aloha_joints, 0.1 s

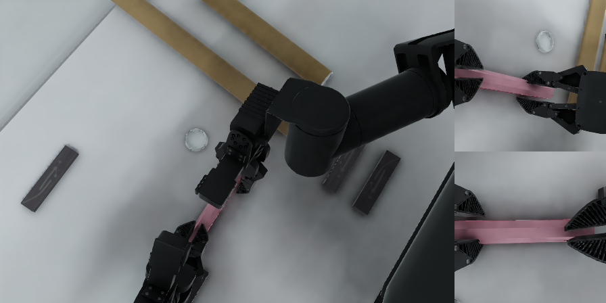R joints -23 -32 61 -117 44 57 81, 313 -53 15, -3 21 -98, 99 16 0, 28. L joints 11 44 -26 -129 4 39 -37, 296 67 51, 24 -68 -70, -94 -34 1, 12. Camera 194 96 844, 19 -22 -96, -76 -66 0
[0.200, 0.774, -0.456, -2.243, 0.065, 0.678, -0.638, 0.11, -0.398, -0.563, 1.072, -2.036, 0.764, 0.990, 1.410, 0.26]

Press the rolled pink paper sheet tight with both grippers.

[0.202, 0.780, -0.447, -2.264, 0.071, 0.698, -0.641, 0.11, -0.399, -0.563, 1.073, -2.036, 0.765, 0.993, 1.412, 0.22]
